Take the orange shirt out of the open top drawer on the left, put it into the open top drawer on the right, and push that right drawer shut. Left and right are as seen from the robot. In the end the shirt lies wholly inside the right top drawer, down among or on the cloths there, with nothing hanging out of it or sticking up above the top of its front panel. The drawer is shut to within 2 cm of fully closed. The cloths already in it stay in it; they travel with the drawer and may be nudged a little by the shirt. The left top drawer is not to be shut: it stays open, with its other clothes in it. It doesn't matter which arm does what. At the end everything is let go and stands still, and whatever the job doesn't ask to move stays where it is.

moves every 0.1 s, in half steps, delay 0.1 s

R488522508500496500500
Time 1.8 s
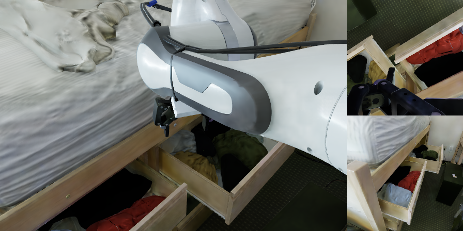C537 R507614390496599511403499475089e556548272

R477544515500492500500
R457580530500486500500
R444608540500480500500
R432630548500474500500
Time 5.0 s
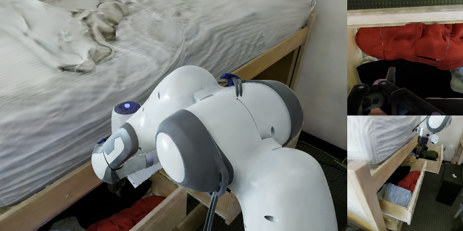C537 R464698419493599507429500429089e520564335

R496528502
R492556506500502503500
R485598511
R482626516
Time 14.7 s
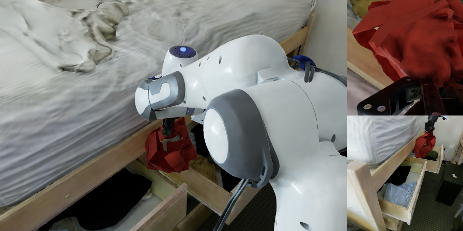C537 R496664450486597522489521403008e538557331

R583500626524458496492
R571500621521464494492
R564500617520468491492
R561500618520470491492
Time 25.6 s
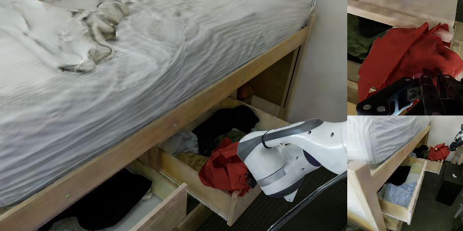C537 R565704442472581551445530422010e594576333

R476386589501464470490
R467390590502462473490
R465398590500462474490
R459412591500462474490
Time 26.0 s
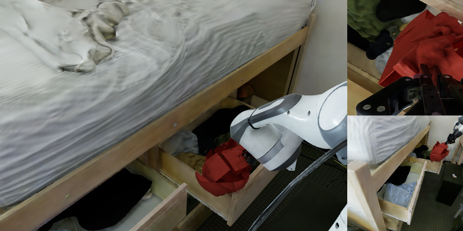C537 R563688454477584549464539415010e579566335

R456424591499462476490
R448436595501460477490
R443446598502458476490
R437458601500456474490
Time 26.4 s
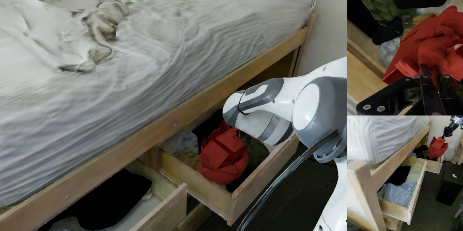C537 R557675465479586546485544412010e569563336

R432468605500454474490
R427478611499454476490
R426488615501454477490
R430496613501456477490
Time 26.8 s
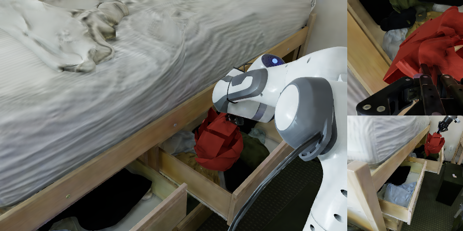C537 R548666476482588544510546412010e565565340

R434500612502454476490
R446506598501460480490
R457512587501466483491
R473518564500478487490
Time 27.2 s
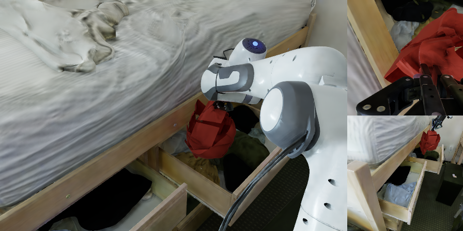C537 R539661487482589542530546416010e562570347

R487524547498484490490
R493528533498490493491
R495528525497490495490
R495526522497492495490
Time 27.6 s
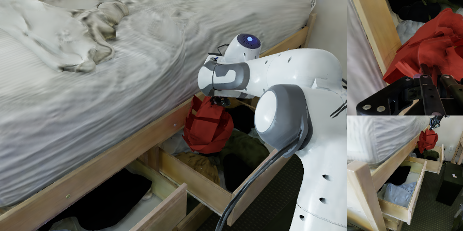C537 R537661492483589542535546418010e561574351

R493526518497492495490
R493520521498494496491
R496510520
R500498516
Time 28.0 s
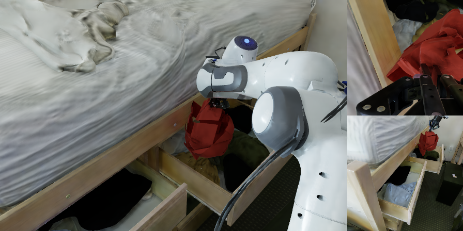C537 R536665493483590540539543419010e561576353

R504490511
R505490504
R501492498
R499498494
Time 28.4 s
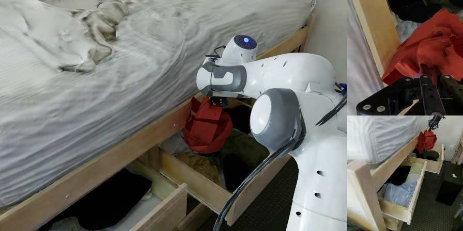C537 R536664495483590541539544419010e560578355

R498500493
R498500493
R499500494
R501500493
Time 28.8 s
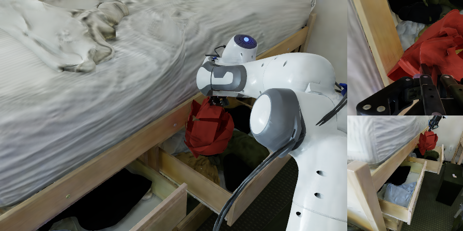C537 R536664495483590540539544419010e560578355

R501500493
R501500493
R499500494
R501498496
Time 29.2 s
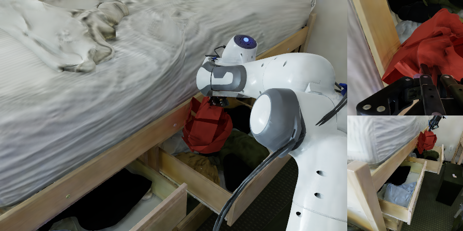C537 R536664495483590540539543419010e560578355

R501498496
R501496496
R503496497
R501496498
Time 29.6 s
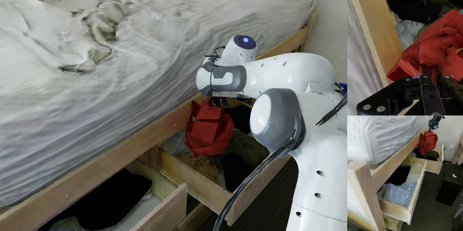C537 R536665495483590540540543419010e560578354

hold
hold
hold
hold
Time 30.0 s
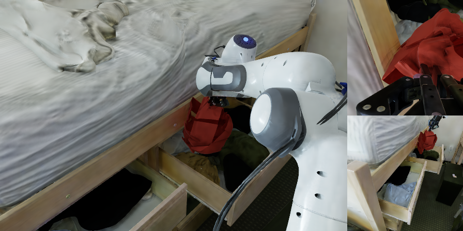C537 R536664494484590540540543419010e560577354

hold
hold
hold
hold
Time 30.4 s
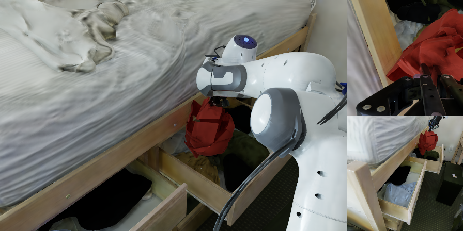C537 R536664494484590540540543419010e560577354

hold
hold
hold
hold
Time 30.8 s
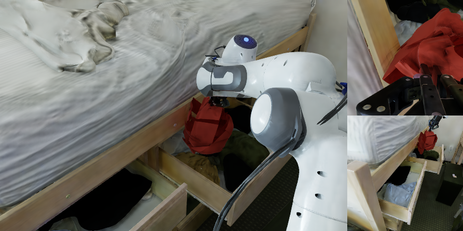C537 R536664494484590540539543419010e560577354

hold
hold
hold
hold
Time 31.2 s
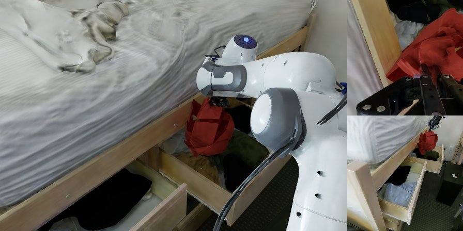C537 R536664494484590540539543419010e560577354

hold
hold
hold
hold
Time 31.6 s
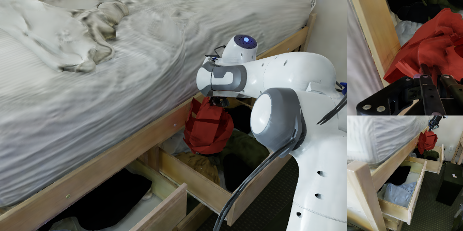C537 R536664494484590540539543419010e560577354

hold
hold
hold
hold
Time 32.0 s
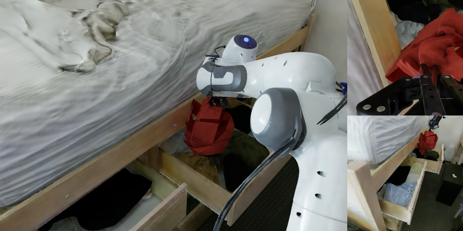C537 R536664494484590540539543419010e560577354

hold
hold
hold
hold
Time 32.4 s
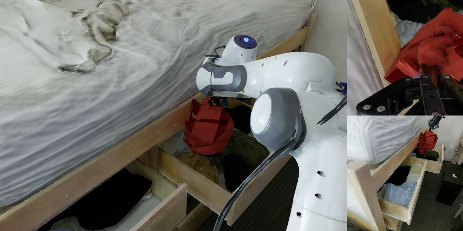C537 R536664494484590540539543419010e560577354

hold
hold
hold
hold
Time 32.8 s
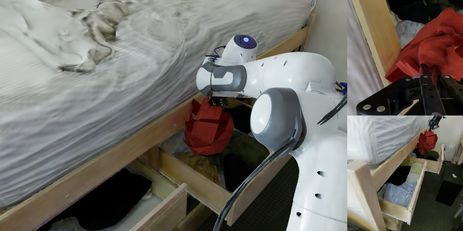C537 R536664494484590540539543419010e560578354

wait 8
R497522510
R492546522
R487576538
R484600554
R482614568
R483620577
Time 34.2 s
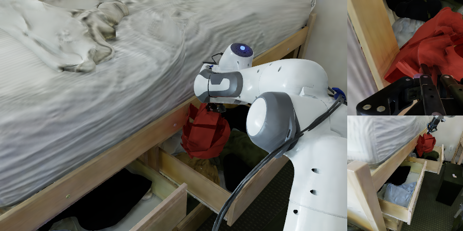C537 R534674496482590539539543419010e560584358

R486618579
R489612579
R493596572
R496580561
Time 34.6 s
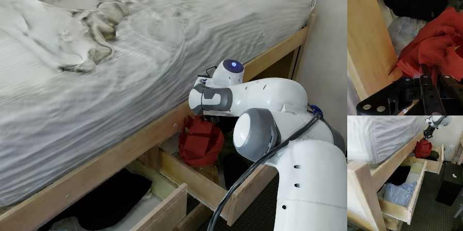C537 R530693505482590539538543418010e556600367

R502568548
R505560538
R508556528
R512556520501498493491
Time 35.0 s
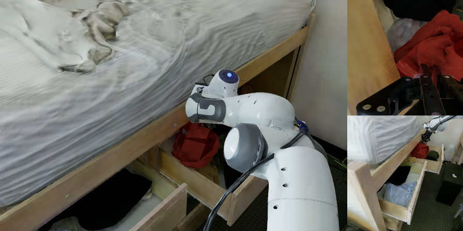C537 R528701509481590540537544418010e554611370

R518558510501498493491
R524558502499496492491
R537554489498496490491
R546546478499496489491
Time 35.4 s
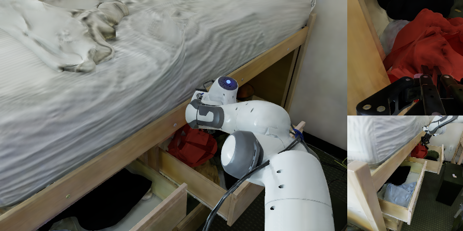C537 R529709509482590539536543418010e553617371

R557542469499496489491
R561540457496496489491
R564538447495496488491
R564532441492494488491
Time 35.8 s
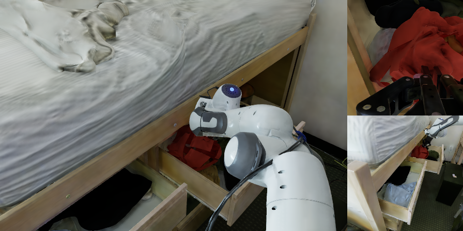C537 R536716506484591539536542417010e556617371

R562526437492494488491
R562524434490494487491
R562526432490494487491
R562526432490494487491
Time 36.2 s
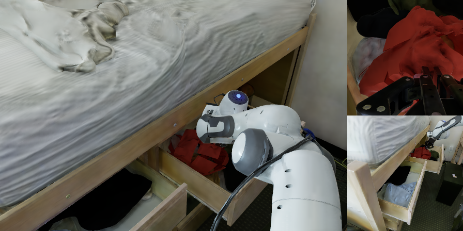C537 R544721500487592536537538415010e560614370

R559530435493494486491
R558534436495494488491
R549544447496496489491
R540552458496496489491
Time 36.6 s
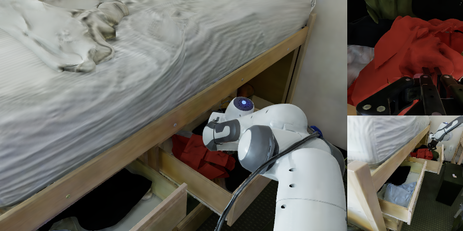C537 R550726494490593535538536415010e562611369

R527558473499498489491
R516562487502500491491
R508572499502502491491
R503582503502502491491
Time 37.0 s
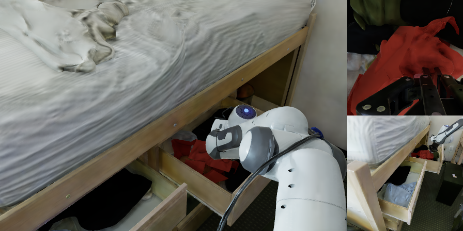C537 R554731492493593536538536415010e563613369

R502594504502502491491
R500604503502502491491
R498608499499502492490
R494612492497502495491
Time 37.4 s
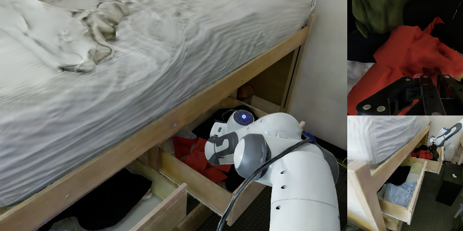C537 R555735495496591541536540415010e561618370

R487602484494500495491
R489596475491498495490
R494594469489496494490
R501592464489496494490
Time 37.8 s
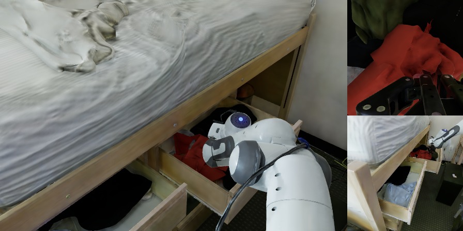C537 R553737499496590544534542416010e559623371

R506592461488496493490
R509590458488496493490
R510590456488496493490
R510590456487496494490
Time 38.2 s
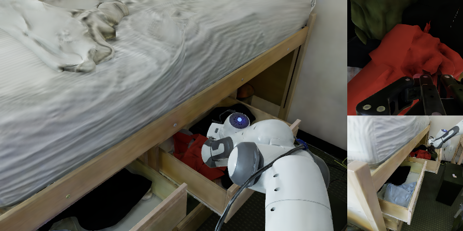C537 R553737499496590544534543416010e558623371

R510590456487496494490
R508570452487496494490
R509550448487496494490
R509528442487496494490
R508508440487496494490
R509490432485498493490
R512474429484500494490
R516476427480506496490
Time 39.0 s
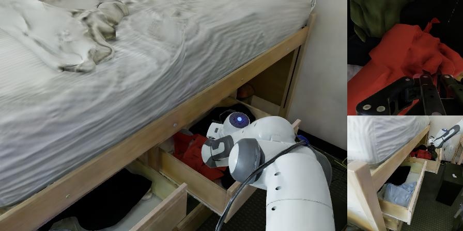C537 R552735497496590543534542416010e558620371

R520480426478510498490
R524490427476512498490
R527498429474514500490
R528504432474516500490
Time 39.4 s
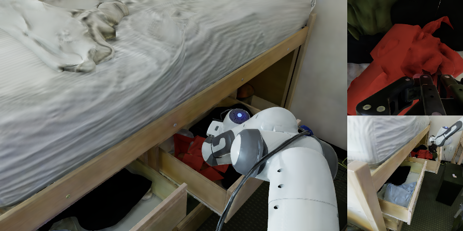C537 R552732492497592538529537412010e559612370

R528508432474516500490
R528512432473516501490
R526512431472516500490
R525518432472516500490
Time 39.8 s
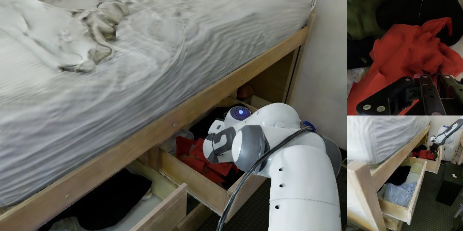C537 R554732487498595532520532407010e559609369

R523522431472516500490
R519536436473514501490
R517548439476510501490
R513560446480506499490
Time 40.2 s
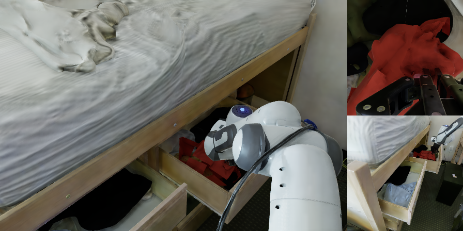C537 R556733483498597525511525404010e559608369

R509572451481502498490
R506584455483500499490
R502596460483498499490
R498602462483498499490
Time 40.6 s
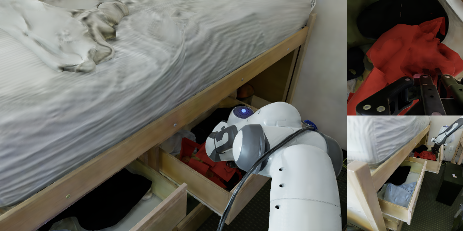C537 R558735482499597524508524403010e559609369

R492608462484498500490
R486602460484496500490
R482592459484496500490
R481580461484496500490
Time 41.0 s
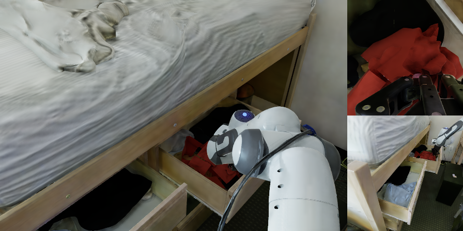C537 R560739483500597524508524403011e560612370

R483574458484496500490
R487574456484496500490
R488572454484496500490
R488572454484496500490
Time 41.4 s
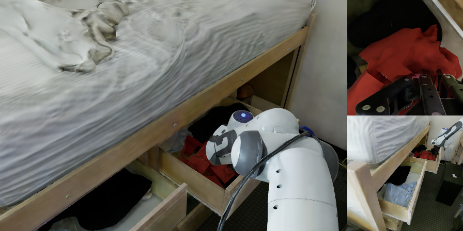C537 R559740483499597524508524403011e559613370

R488572454484496500490
R488572454484496500490
R488572454484496500490
R493536476484496500529
R500502497484496500529
R500502497484496500528
R499504502489496501519
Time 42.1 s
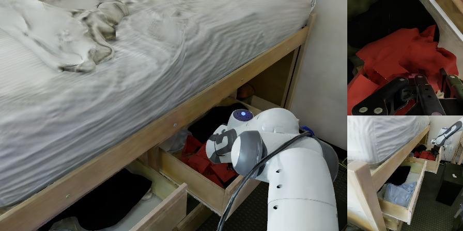C537 R559739483500598521508521402030e559613370

R500494497492496501510
R502484491493496499500
R504460483493496499500
R506436474492496501500
